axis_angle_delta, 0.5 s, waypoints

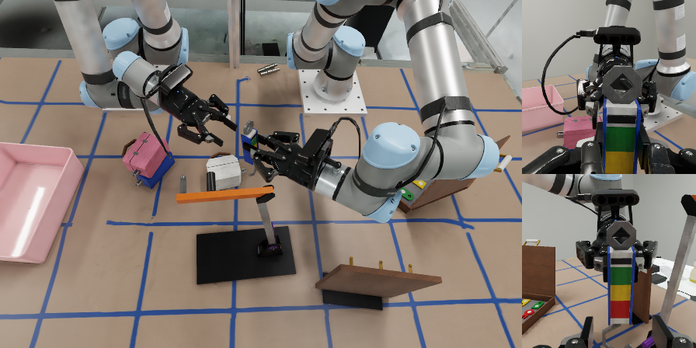R 434 -23 283, 56 81 -15, 82 -57 0, 55. L 477 36 310, -56 -82 -11, -82 57 0, 31. Camera 866 12 838, -50 7 -86, 3 100 6

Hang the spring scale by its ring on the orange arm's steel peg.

right position: 3.8 5.0 -0.9; rotation: -0.69 0.72 0.00 0.7; gripper: 5.6
left position: 0.0 -0.2 0.0; rotation: -0.16 0.97 0.16 0.4; gripper: 0.0
